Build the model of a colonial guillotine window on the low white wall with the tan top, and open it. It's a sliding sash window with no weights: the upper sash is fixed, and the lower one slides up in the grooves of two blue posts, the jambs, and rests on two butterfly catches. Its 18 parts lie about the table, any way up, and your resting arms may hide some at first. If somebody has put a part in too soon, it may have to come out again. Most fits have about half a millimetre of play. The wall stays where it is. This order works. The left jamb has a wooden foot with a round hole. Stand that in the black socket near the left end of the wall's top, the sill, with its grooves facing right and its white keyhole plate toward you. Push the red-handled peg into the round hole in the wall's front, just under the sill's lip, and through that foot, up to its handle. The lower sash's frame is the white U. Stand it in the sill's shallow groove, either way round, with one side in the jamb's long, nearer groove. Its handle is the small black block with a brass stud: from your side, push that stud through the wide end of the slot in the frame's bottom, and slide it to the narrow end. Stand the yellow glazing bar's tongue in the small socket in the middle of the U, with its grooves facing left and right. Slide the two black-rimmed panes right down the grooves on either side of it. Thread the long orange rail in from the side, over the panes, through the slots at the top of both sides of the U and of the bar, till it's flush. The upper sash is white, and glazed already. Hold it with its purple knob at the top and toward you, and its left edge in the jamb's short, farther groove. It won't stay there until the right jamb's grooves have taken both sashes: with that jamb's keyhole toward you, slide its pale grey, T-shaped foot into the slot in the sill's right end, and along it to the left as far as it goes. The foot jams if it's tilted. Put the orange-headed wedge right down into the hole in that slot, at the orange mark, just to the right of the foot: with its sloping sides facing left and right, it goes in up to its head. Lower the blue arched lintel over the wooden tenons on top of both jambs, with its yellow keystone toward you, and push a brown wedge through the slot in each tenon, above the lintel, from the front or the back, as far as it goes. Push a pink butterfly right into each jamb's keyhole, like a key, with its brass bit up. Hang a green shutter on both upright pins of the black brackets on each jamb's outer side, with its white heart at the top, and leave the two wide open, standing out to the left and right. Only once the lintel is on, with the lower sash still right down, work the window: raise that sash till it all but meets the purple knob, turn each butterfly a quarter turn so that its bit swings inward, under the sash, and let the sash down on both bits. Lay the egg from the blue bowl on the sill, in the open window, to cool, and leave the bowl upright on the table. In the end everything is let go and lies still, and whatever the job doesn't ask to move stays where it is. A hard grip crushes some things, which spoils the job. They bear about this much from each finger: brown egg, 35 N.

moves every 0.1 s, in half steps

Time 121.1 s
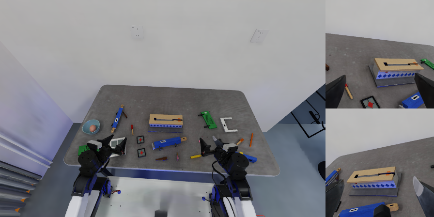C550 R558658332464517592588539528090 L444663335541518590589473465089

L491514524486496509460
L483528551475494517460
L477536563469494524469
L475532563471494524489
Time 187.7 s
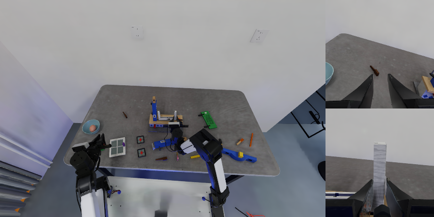C550 R524690391503500600600492497014 L419663339500518598596472505019

R494502500
R490502501
R484504501
R484506499
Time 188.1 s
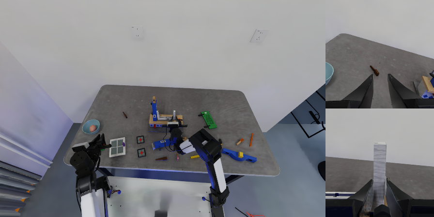C550 R521690391502500600600493498014 L419663339500518598596472505019

R488510499498500504490
R492514500498500508490
R494512500498500506490
R494512500498500508490
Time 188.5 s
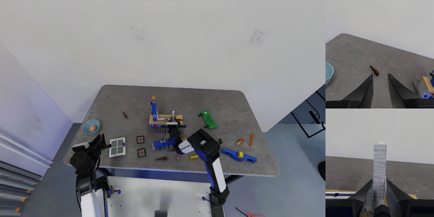C550 R520691392502500600600495498014 L419663339500518598596472505019

R492514498499500512490
R494512498499502510490
R496506498
hold
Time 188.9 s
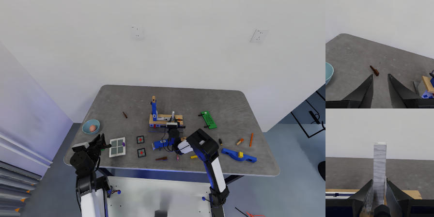C550 R519693391503501600600499497014 L419663339500518598596472505019

hold
hold
hold
hold
hold
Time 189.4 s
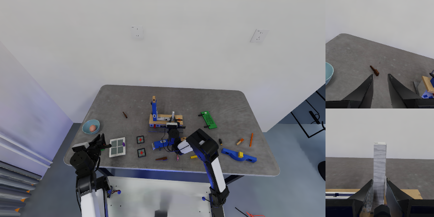C550 R519693391504501600600500496014 L419663339500518598596472505019

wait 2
R500502500
R502504500
R502508500
R502510500
R502510500
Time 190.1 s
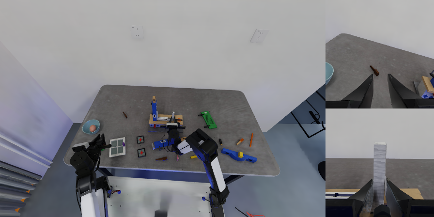C550 R519693391504500600600501496014 L419663339500518598596472505019

R502508500
R500508500
R500508500
R502508500
R500506500
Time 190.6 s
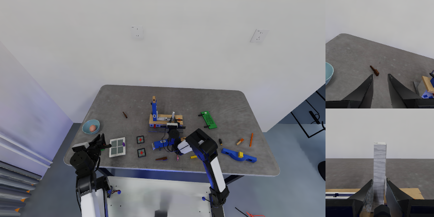C550 R519694391504501600600501496014 L419663339500518598596472505019

R500506498
hold
hold
R502500498500500500514
R502500500500500500513
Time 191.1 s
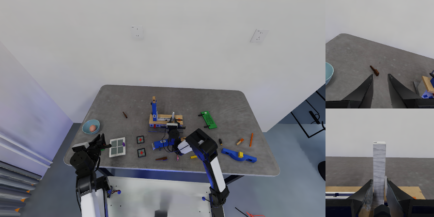C550 R519695391503501600600501497020 L419663339500518598596472505019

R502500500500500500510
R502494502
R502494502
R502496502
R503496480
R502496460500498498500
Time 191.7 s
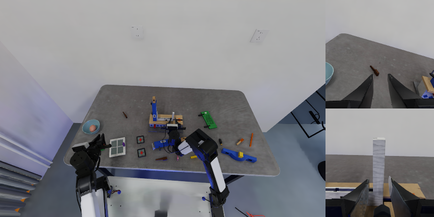C550 R520695390502502600600500498025 L419663339500518598596472505019

R509496451493488488500
R520494457487482481500
R524498461481476475505
R522506459479474473505
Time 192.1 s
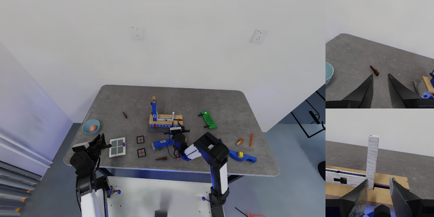C550 R523694381493510599599490507027 L419663339500518598596472505019

R520510457479472473500
R522510457479472473500
R522508459478472471500
R522510459476472471500
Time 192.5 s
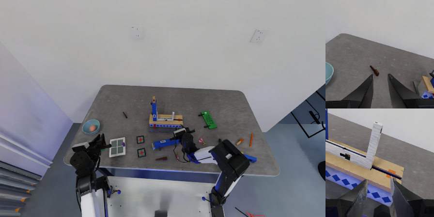C550 R528694372478527594592475529029 L419663339500518598596472505019

R522514457476472471500
R522514455476474471500
R522514453476472471500
R524512453477472473500
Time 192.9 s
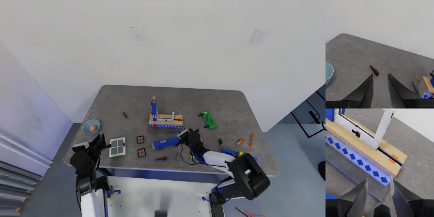C550 R533695366470542586583467545029 L419663339500518598596472505019

R525514451477472473500
R523512451477472473500
R524510455479472473500
R524510455479470473500
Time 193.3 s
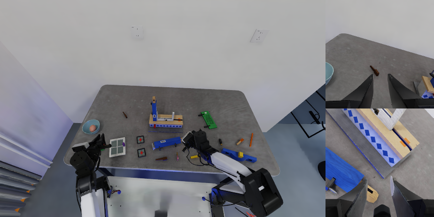C550 R538697357465559573568462563029 L419663339500518598596472505019

R522514457477470473500
R520514461477470473500
R520518463479472473500
R518518465479472475500
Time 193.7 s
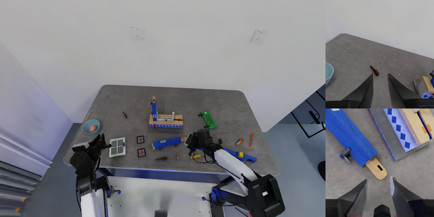C550 R542700350466575557549463579029 L419663339500518598596472505019

R518518465479472475500
R518518465479470475500
R520518465479470475500
R520516465479470475500
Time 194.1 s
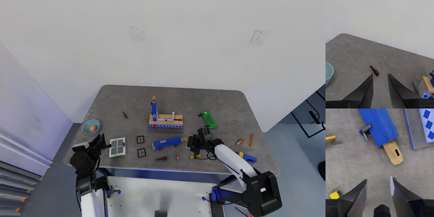C550 R546704344472588537525469592029 L419663339500518598596472505019

R520516465477472475500
R522516465479472475500
R524518465479472475500
R524516467479472475500
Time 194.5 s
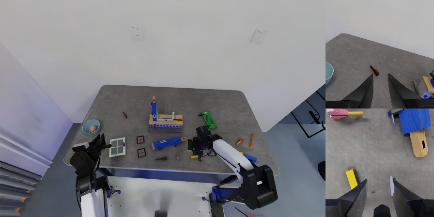C550 R550707338481596520505481598029 L419663339500518598596472505019

R515508479485482483500
R513506479487484485500
R513508479487484485500
R515508477487484485500
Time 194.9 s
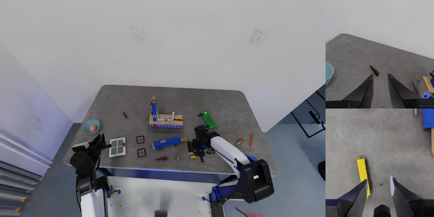C550 R553709335489599510493489599029 L419663339500518598596472505019

R509504485491490490500
R507502488494490492500
R507502488492490492500
R509504485489488491500
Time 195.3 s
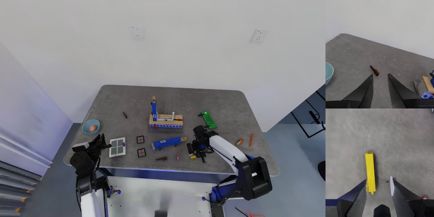C550 R554710333495600505486494599029 L419663339500518598596472505019

R509504483489488489500
R509504483489490489500
R505500490494494494500
R504498494
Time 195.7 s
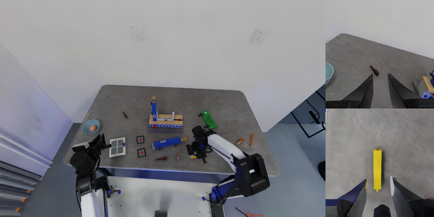C550 R556711331500600500481499598029 L419663339500518598596472505019

R502496496
R500496496
R500496496
R500496496
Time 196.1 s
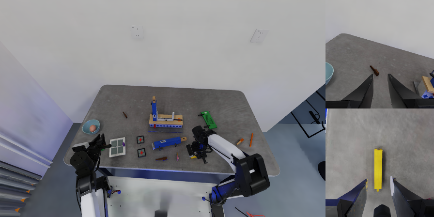C550 R556711331500600500480500598029 L419663339500518598596472505019

hold
hold
hold
hold
R502516500
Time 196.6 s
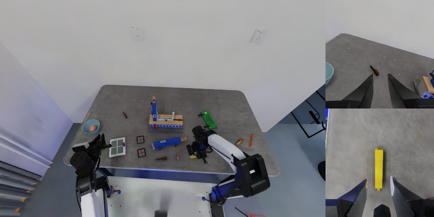C550 R556711331500600500480500598029 L419663339500518598596472505019

R502530502
R502528502
R500524504
R502524504
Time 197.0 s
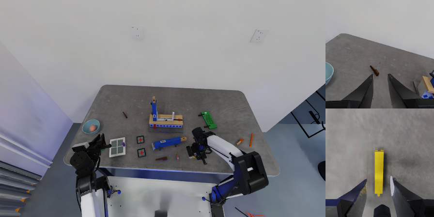C550 R556716331500600500480500598029 L419663339500518598596472505019

R502524502
R500520502
R500514502
R500514500
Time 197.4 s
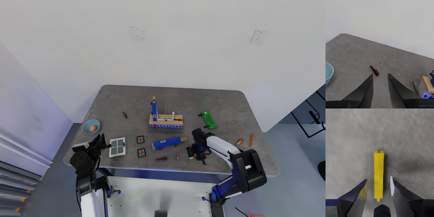C550 R557719331500600500480500598029 L419663339500518598596472505019

R500518500
R500520500
R500514500
R500506502
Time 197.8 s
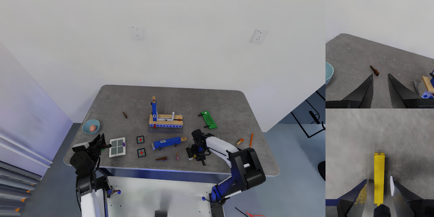C550 R557721331500600500480500598029 L419663339500518598596472505019

R500504500
R500504500500500500471
R498504500500500500471
R500504500500500500485
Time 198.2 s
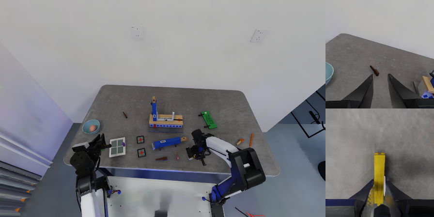C550 R557721331500600500480500598012 L419663339500518598596472505019

R500504500500500500490
R500504498498500500490
R500502498498500500490
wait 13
R500480498
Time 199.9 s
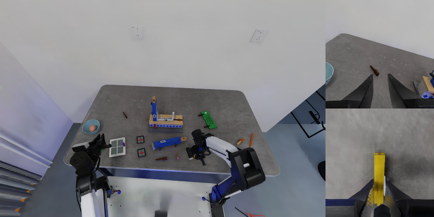C550 R557721331500600500480500598012 L419663339500518598596472505019

R500458498
R487448511509510510490
R475452521515518519490
R468460530519526525490
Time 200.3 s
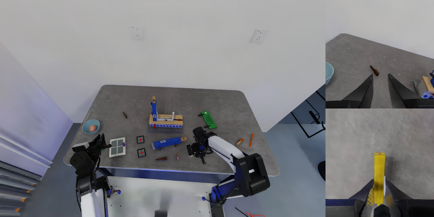C550 R555714332495600504484496599012 L419663339500518598596472505019

R466464538523528527490
R466464540525530527490
R466464540524530529490
R464464540524530529490
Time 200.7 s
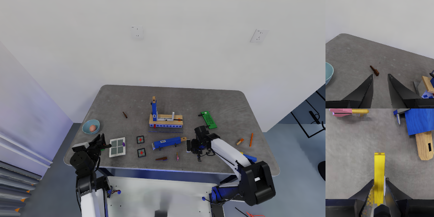C550 R548708339480596521506479598012 L419663339500518598596472505019

R462464542524530529490
R464464542526530529490
R464462542526530531490
R464460544526530531490
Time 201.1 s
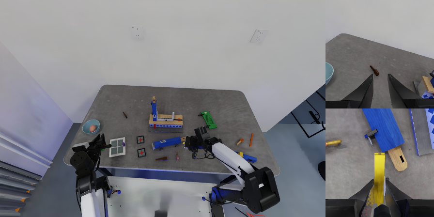C550 R542704345470587539527469591012 L419663339500518598596472505019

R464458546526530531490
R466456546526530529490
R468454546528530529490
R468456548528532529490
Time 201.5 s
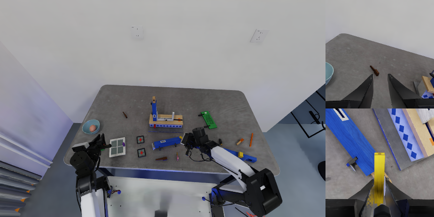C550 R536699351464575555546463581012 L419663339500518598596472505019

R469456550528532531490
R467460556528534531490
R467462558528534531490
R467462560530534530490
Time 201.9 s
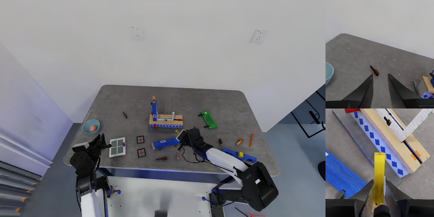C550 R530696358463562569563462568012 L419663339500518598596472505019

R467462562530534530490
R467462560530532532490
R467460560530532532490
R465456560530534534490
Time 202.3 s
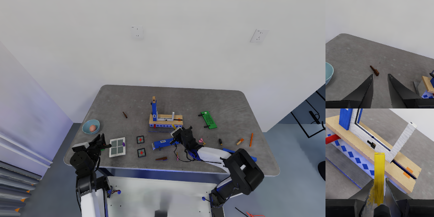C550 R521693369469543584581466548012 L419663339500518598596472505019

R467456560530534534490
R471458558530534534490
R471460556528534535490
R471460554528532535490
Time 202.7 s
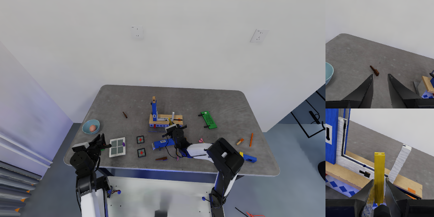C550 R515691377477527594592474530012 L419663339500518598596472505019

R473462552528532533490
R488470533519524523490
R491474526517520521490
R490476529517520521490
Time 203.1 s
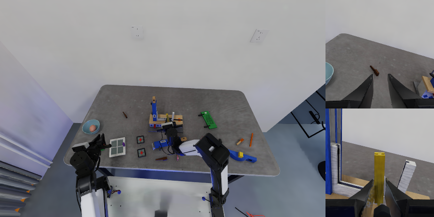C550 R509688385489512599598485513012 L419663339500518598596472505019

R488478529515520519490
R495480520513516515490
R497488516511514513490
R497496512509512512490
